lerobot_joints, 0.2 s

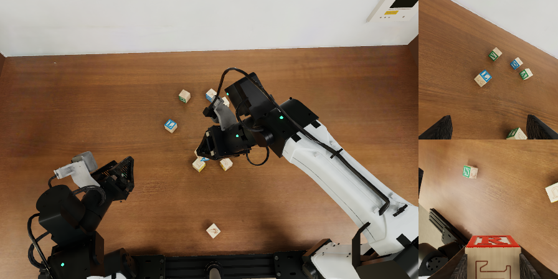R joints 31 90 81 -55 -34 24, 264 29 229, -1 66 -76, 27 -73 -63, 30. L joints 18 30 20 -18 31 -20, 251 238 193, 88 -26 -39, -1 -84 54, 59. Camera 69 30 787, 37 -2 -93, -3 -100 1
{"right_j1.pos": 31.4, "right_j2.pos": 90.5, "right_j3.pos": 81.1, "right_j4.pos": -54.6, "right_j5.pos": -33.9, "right_j6.pos": 23.7, "right_grip.pos": 30, "left_j1.pos": 17.5, "left_j2.pos": 29.5, "left_j3.pos": 20.3, "left_j4.pos": -18.5, "left_j5.pos": 31.2, "left_j6.pos": -20.2, "left_grip.pos": 59}

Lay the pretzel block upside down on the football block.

{"right_j1.pos": 34.5, "right_j2.pos": 91.7, "right_j3.pos": 74.9, "right_j4.pos": -49.1, "right_j5.pos": -24.2, "right_j6.pos": 16.4, "right_grip.pos": 19, "left_j1.pos": 16.3, "left_j2.pos": 36.1, "left_j3.pos": 22.2, "left_j4.pos": -22.8, "left_j5.pos": 21.5, "left_j6.pos": -10.5, "left_grip.pos": 59}
